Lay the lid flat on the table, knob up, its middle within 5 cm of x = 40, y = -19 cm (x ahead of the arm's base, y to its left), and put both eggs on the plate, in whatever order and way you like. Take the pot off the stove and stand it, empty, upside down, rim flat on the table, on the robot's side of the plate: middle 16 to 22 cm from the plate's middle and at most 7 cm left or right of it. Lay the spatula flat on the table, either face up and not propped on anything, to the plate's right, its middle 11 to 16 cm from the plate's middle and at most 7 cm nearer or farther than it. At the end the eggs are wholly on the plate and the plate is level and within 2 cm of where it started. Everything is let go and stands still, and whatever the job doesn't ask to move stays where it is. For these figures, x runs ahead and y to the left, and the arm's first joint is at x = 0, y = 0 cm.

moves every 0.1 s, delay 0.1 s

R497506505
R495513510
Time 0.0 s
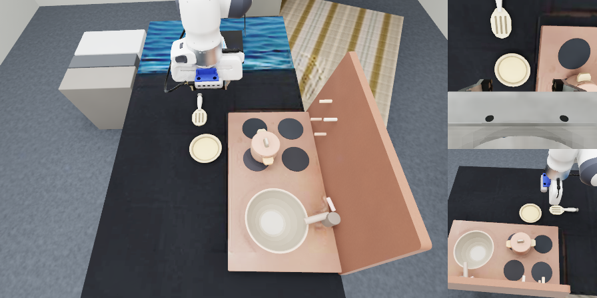C563 R483630368499600497400499498080e474528477

R489527521500499500495
R484538530500499500495
R478549541500499500492
R475556548500498500495
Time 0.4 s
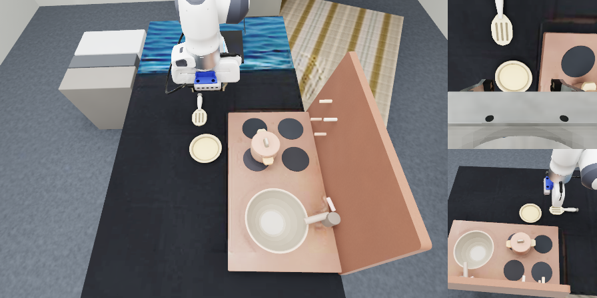C563 R480638374499600499400499499075e474528477

R473558551500498500493
R473559552499498500495
R474557550499498500493
R475556548500497500495
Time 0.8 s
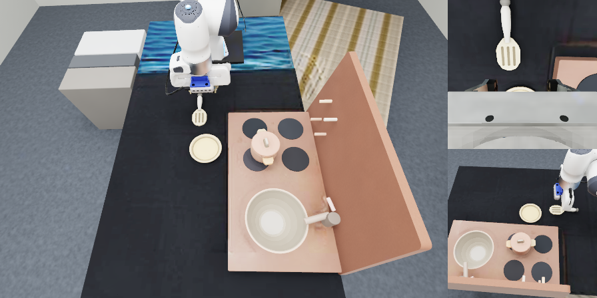C563 R473655388500600500400500498066e473528476

R478550542500497500494
R480544536
R484535528
R487528522
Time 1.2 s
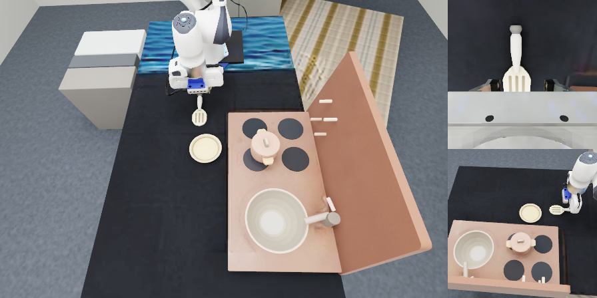C563 R467670401500600500400500497059e472529470

R491518514
R494511509
R496505505
R497501503
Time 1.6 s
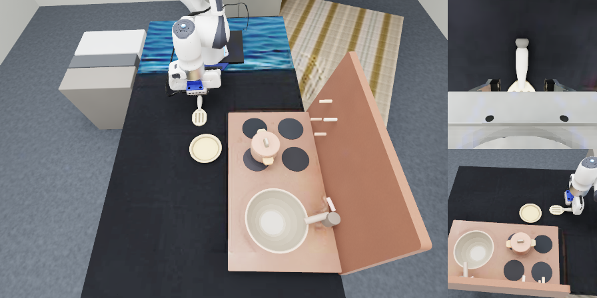C563 R465676405500600501400500495059e472530463

R498500503
R498499503
R498499503
R498499503
R498499503
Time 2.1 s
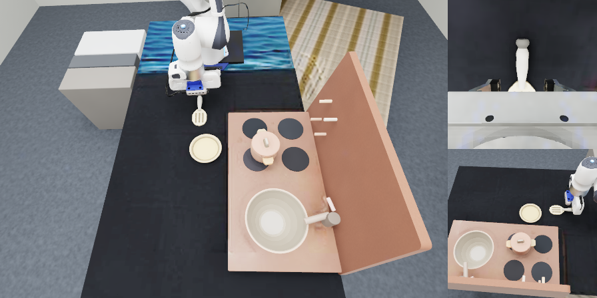C563 R464677405500600500400500495059e472530463

R499499502
hold
hold
hold
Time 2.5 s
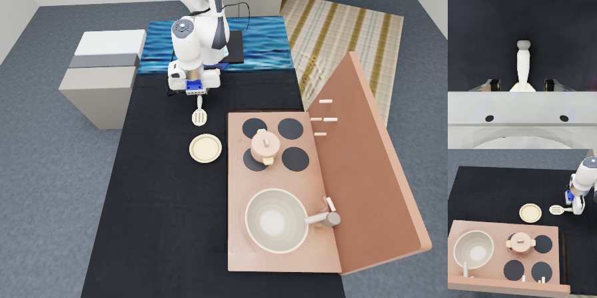C563 R464677406500600500400500496059e472530462

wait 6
R500510498
R500521496
R501534496
R503546495
R502548496503499501500
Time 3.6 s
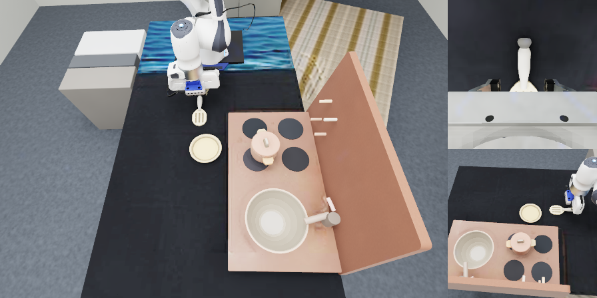C563 R464679405501600497400501496059e472532459

R502545494504499501500
R501537492504500500500
R502530491
R503525491
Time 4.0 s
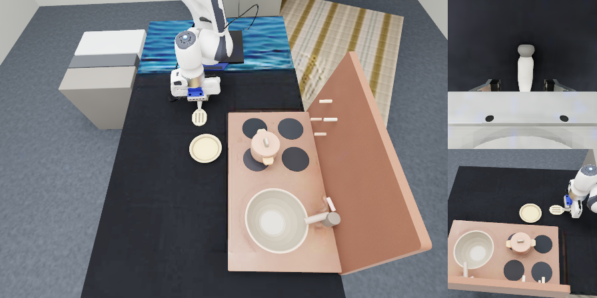C563 R463688406499600499400499496059e471537446

R504522493
R504518494
R504516495
R504513495
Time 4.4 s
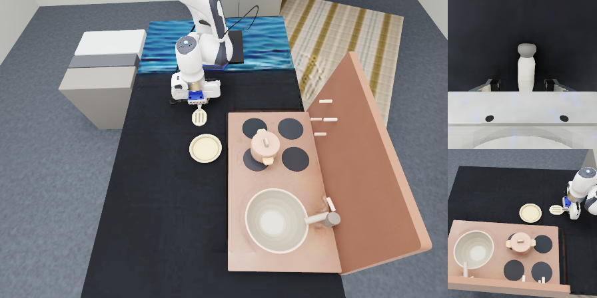C563 R463691405499600499400499496059e471539442

R504512495
R504511495501500499495
R504511495501500499495
R503511496501500499490
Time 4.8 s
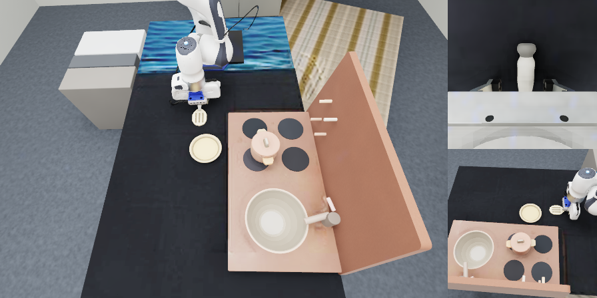C563 R463692405499600499400499496056e470540441

R502509497501500500490
R501506498500500500490
R500502499500500500490
R500500500500500500490
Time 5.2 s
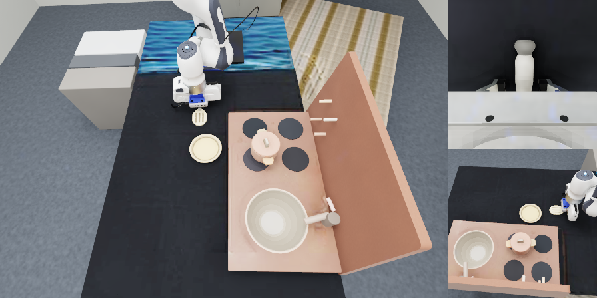C563 R464694404500600500400500496041e470542437

R500500500500500500490
R500500501500500500490
R501500501500500500490
R501500502500500500490
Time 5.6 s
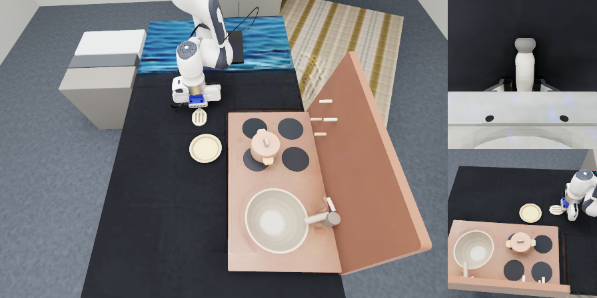C563 R464694403500600499400500496026e469542437

R500500502501500500490
R500500502501500500490
R500500502501500500495
R500500502501500500495
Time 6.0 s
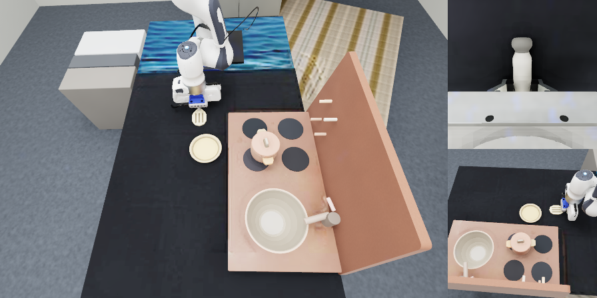C563 R464694403500600499400500496021e470542437

R500500502501500500495
R500500502501500500505
R500490502
R500480502
R496468494
R492456484
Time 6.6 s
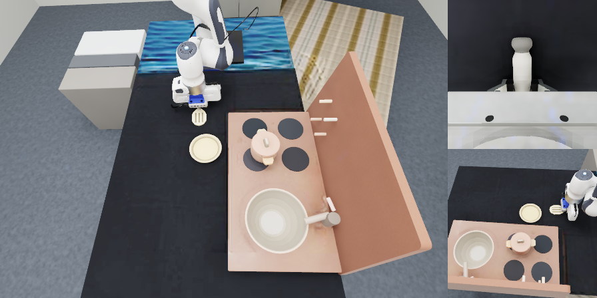C563 R463694404500600501400500496021e470541438

R484459460
R478466442
R471478429
R464489423
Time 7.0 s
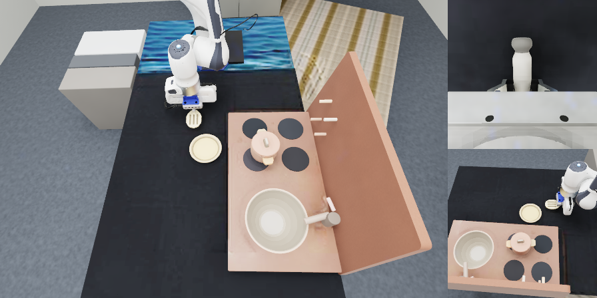C563 R459686393500600501400500498021e472538444

R460497421
R458503420
R459506423
R460506425502498501500
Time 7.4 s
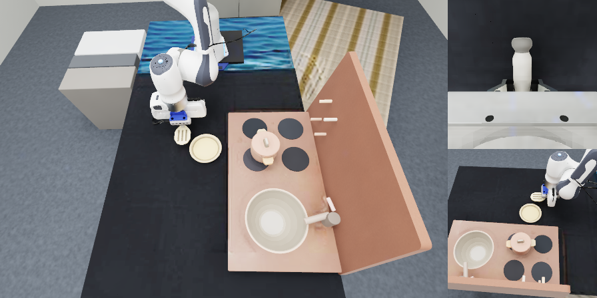C563 R449683372501600499400501498021e469542438

R467512438501498501500
R472517449
R481520467
R489520481
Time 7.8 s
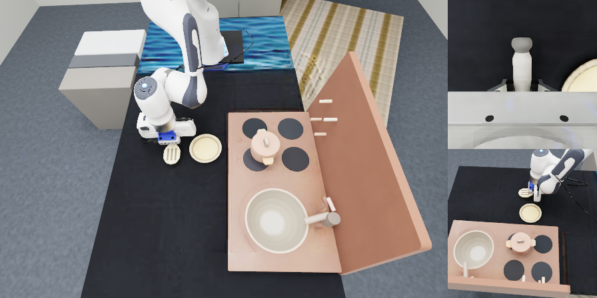C563 R441688355501600500400501498021e466551427

R494514489
R496508492
R496503493
R500500500500500500500
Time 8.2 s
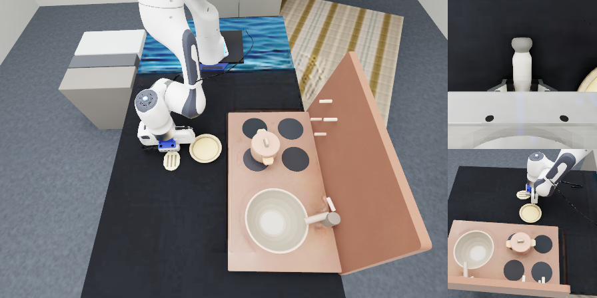C563 R439694352501600502400501497021e465556422

hold
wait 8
R500500500500500500520
R500500500500500500520
R500500500500500500512
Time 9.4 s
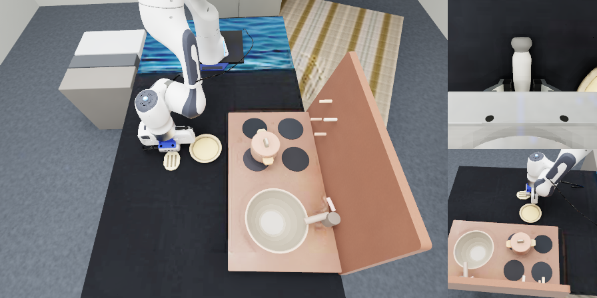C563 R440694352501600502400501497034e465556422

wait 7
R499489501
R499478501499500501500
R504463500499495501500
R509447499498490501500
R523441498498477501500
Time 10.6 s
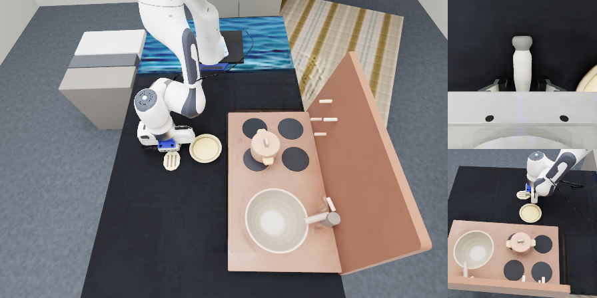C563 R440692352501600502400501496041e465555423

R534441499498466502500
R542448502499459502500
R546455503499456502500
R545460503499455501500
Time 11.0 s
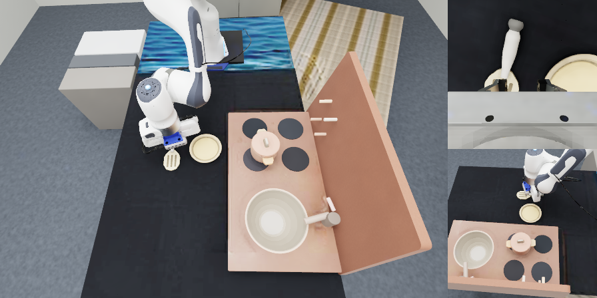C563 R448679349501600500406501465041e468548430

R543462502499454502500
R541463501499454502500
R540462501499454502500
R539462501499454502500
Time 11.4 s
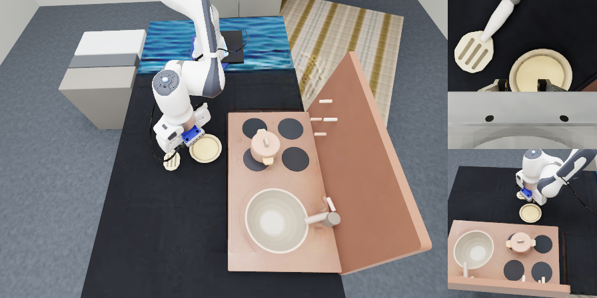C563 R463672347502600500432502427041e470544434

R538461500499455503500
R537462499499455503500
R537464498499455503500
R536466496499454503500
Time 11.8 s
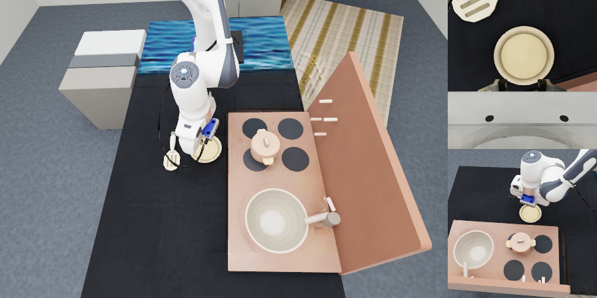C563 R476665346502600501471502404041e472542438

R536468494498454503500
R535470493498455503500
R535471493498455503500
R535473492498455503500
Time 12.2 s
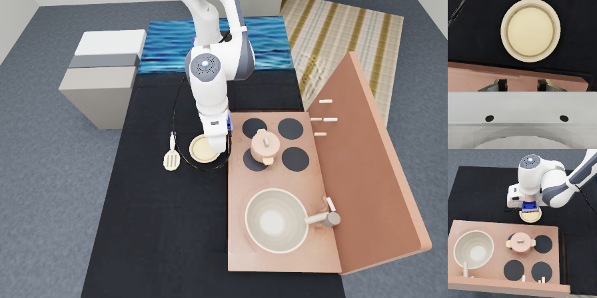C563 R489659345503600501517501401041e475540440

R535474492498455503500
R535475491498455503500
R535477491498455503500
R535480490498455503500
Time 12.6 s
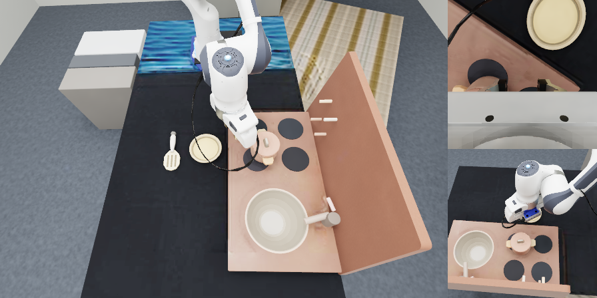C563 R502655344503600501559499419041e476540440

R536483488498455503500
R536486487498455503500
R537489486498455503500
R536490485498456503500
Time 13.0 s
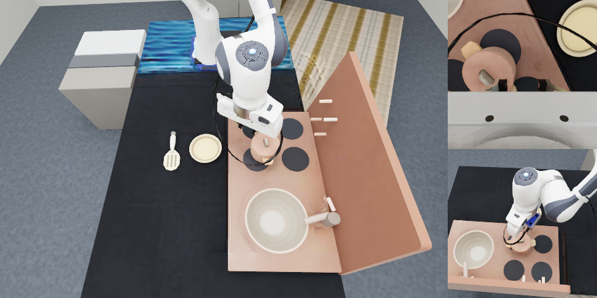C563 R514651343503600501589498454041e478541439

R536490485498457503500
R531490486498463503500
R526490487498468503500
R517490489498478503500
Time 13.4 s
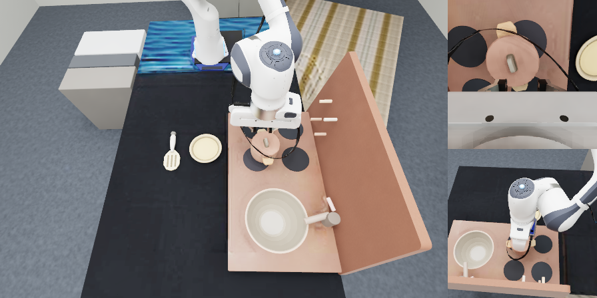C563 R525650341503600502600498494041e479543436

R510491490498485503500
R504491491498491503500
R500492493498494503500
R499492494498496503500
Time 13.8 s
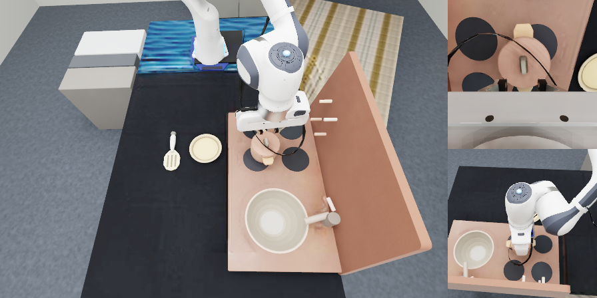C563 R529650340503600502600497508041e480545434

R499492494498497503500
R499491494498498503500
R500492495498499503500
R500495497
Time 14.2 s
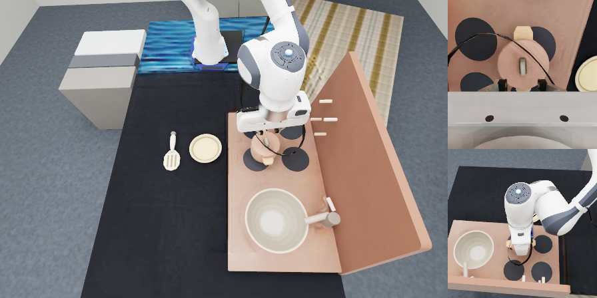C563 R529649339501600501599499511041e480545434

R499498499
hold
hold
hold
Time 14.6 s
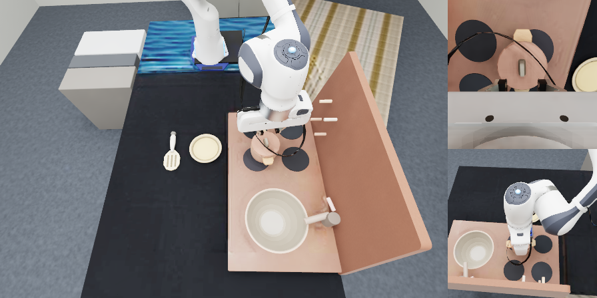C563 R529648338500600500599500512041e480545434

R500511501
R500521501
R500532502
R501539501
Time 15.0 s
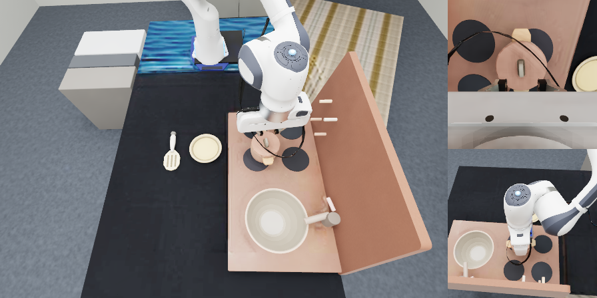C563 R528650338499600501599501511041e480546432

R501535501
R500529501
R499521501
R499514501
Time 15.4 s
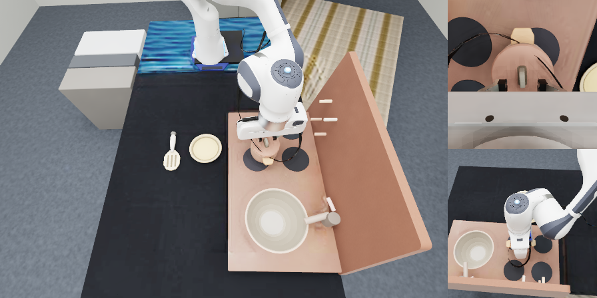C563 R529660338500600502599500511041e479550428

R499511501
R500510501
R500508501
R500506501
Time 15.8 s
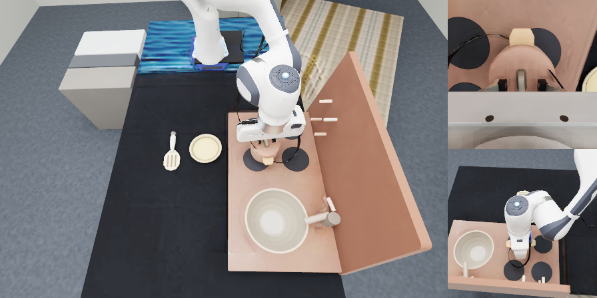C563 R529663338500600502599500511041e479551427

R500504501
R500503501
R499502502498500500495
R499502503499500500495
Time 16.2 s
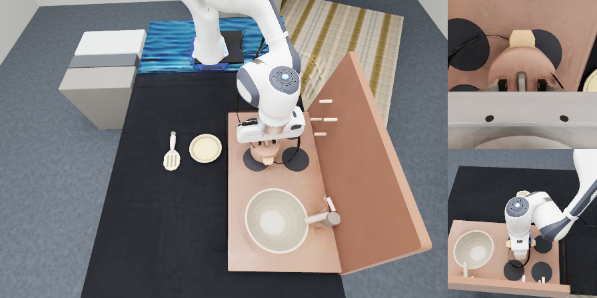C563 R529664338500600501599500511040e480552426

R499500503500500500490
R498498502500500500490
R499497501500500500490
R499497501500500500490
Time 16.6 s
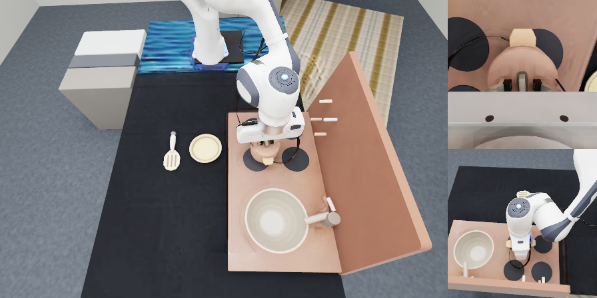C563 R529665338500600500599500511026e480552426

R499497501500500500490
R499497501500500500490
R499498501500500500492
R499498502500500500494
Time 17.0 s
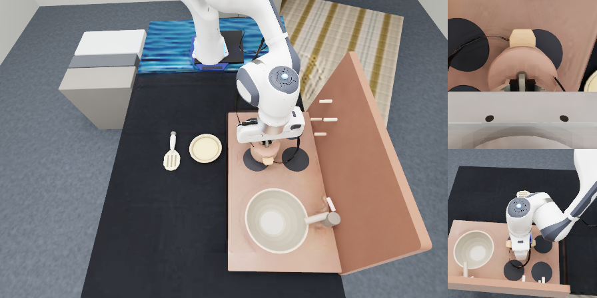C563 R529664338500600500599500511011e480551426

R499499502500500500495
R499500501500500500495
R500500500500500500495
R500500500500500500495
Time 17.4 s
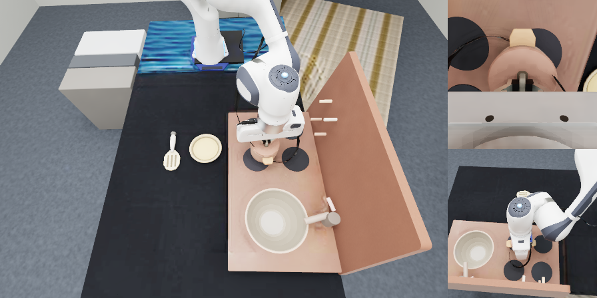C563 R529664338500600500599500511008e480551427

R500500500500500500505
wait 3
R500489500
R500479500
R492467504501502500500
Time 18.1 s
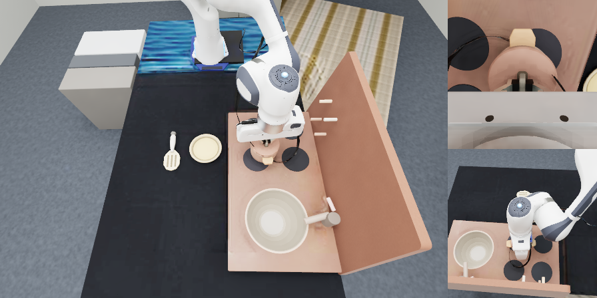C563 R529663338500600499599500511008e480550428

R485458508501504499500
R463469519502509499500
R445483529502513499500
R430499538502516499500
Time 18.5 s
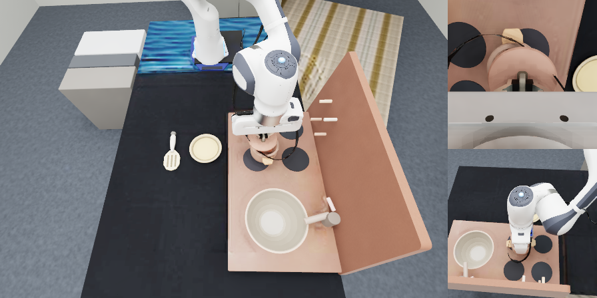C563 R523654339499600499600501505008e478545433

R423509541501518498500
R423513541500519498500
R424514540500519498500
R427514539500519499500
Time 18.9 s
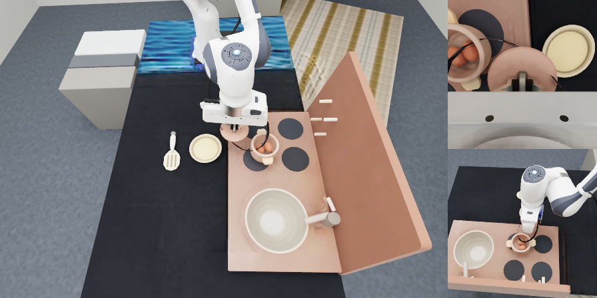C563 R499657350499600500599501486008e473539443

R429514537499519499500
R430515536499519499500
R431517535499519499500
R431519534499519498500
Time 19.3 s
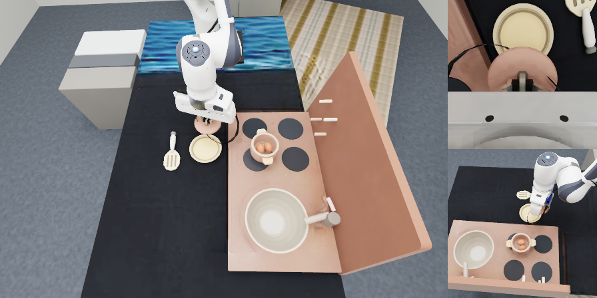C563 R475663361499600501594502467008e469536449

R431521532499519498500
R431522531499519498500
R430523530499518499500
R433523528499517499500
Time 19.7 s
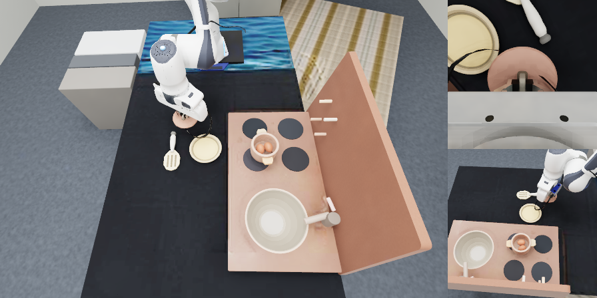C563 R452670373499600501585501448008e464535451

R436524525499516499500
R447526519499513498500
R455528514500510498500
R471531506500506498500
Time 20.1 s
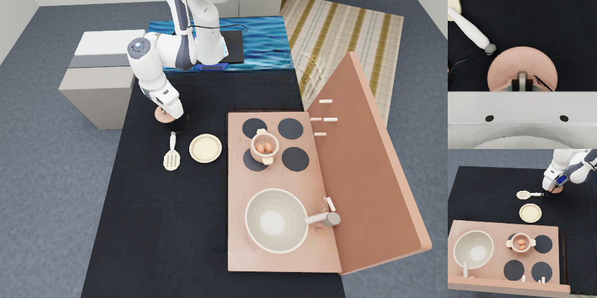C563 R432675383498600500574501433008e458536451

R483533500500502498500
R492529494
R497525490
R497521489
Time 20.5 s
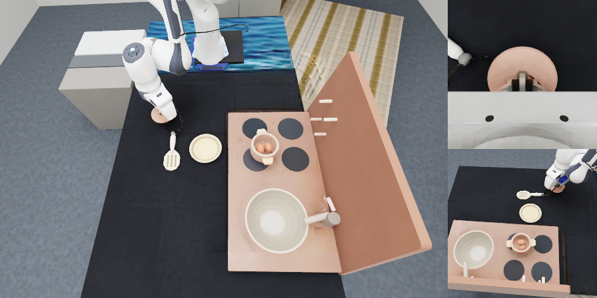C563 R427682387500600500570500428008e453539447

R496518488
R495517488
R495517488
R496514488
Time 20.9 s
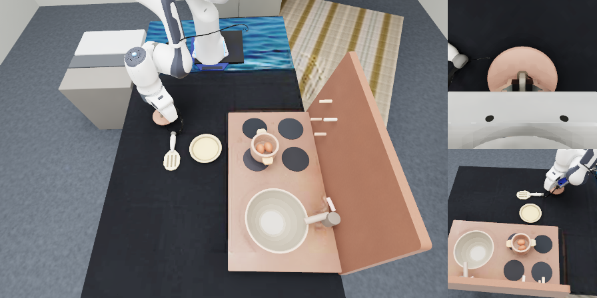C563 R427685386500600500570500428008e451541445

R496512488
R497509488500497500500
R497508489500497500500
R497507489500497501500
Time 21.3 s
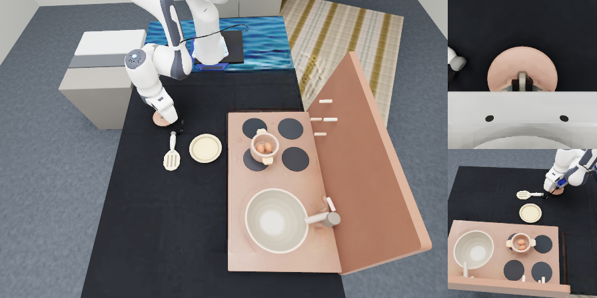C563 R427687386501600500569500428008e450542443

R497507489500497500500
R497507490
R498507493
R498505497
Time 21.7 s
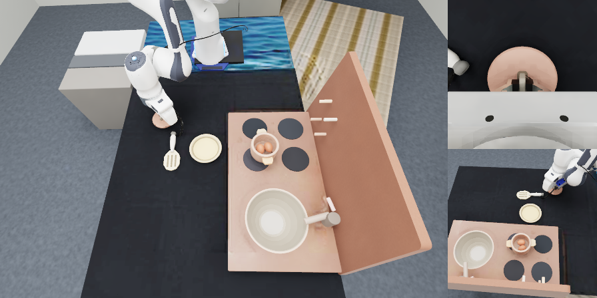C563 R427688384500600499571499429008e450543442

R499502499
hold
R500498502
R501498503
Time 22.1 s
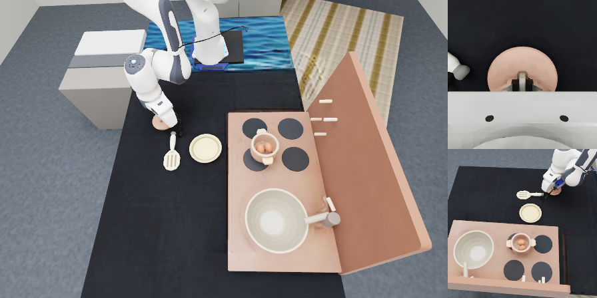C563 R426689383500600500571499430008e449545441

R501498503
R501498503
R501498503
R501498503
R501498503
R501498503
R501498503500500500523
R501498503500500500523
R501498502500500500514
R500498501
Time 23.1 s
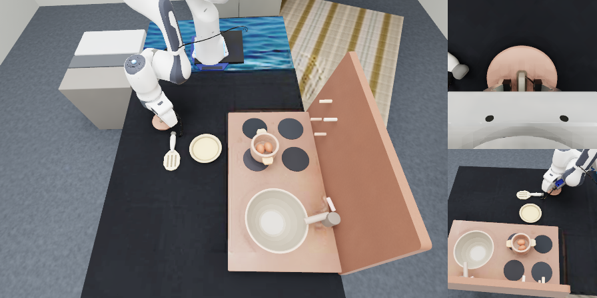C563 R426689383501600500571500430030e449545441

R500497500
R500497500
R501498500
hold
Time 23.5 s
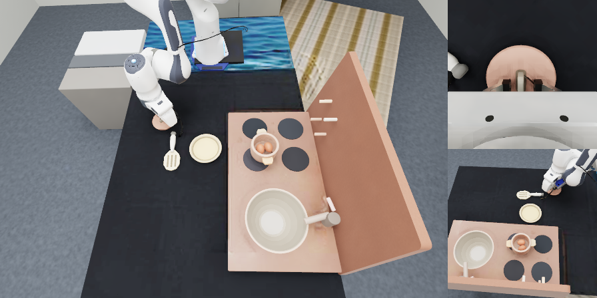C563 R426689384500600500571500430030e449544441

hold
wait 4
R499489500
R499478500
R510464497499498501500
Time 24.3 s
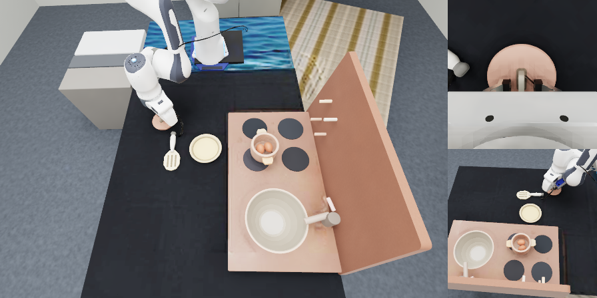C563 R426688384500600500571499430030e450543442

R520453495498495501500
R546454491495489502500
R566458488492485503500
R580464486491482503500
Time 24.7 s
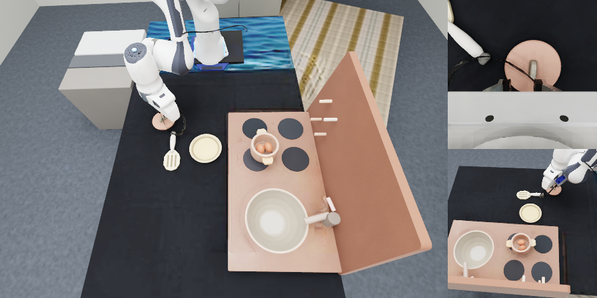C563 R433677380499600497576499435030e456538449

R587469484490481503500
R588471481489481504500
R587472479488482503500
R586474478488482503500
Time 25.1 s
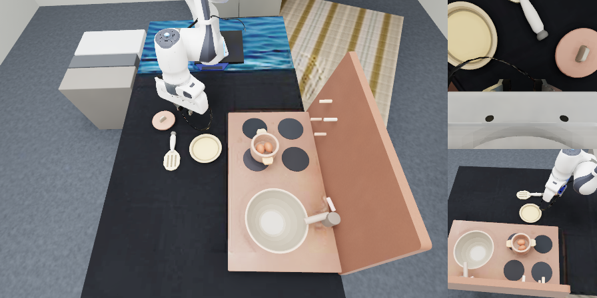C563 R458668375497599488589497454030e466533456

R586477478488481503500
R586481477487481503509
R587484476487481502509
R588488473488482502516
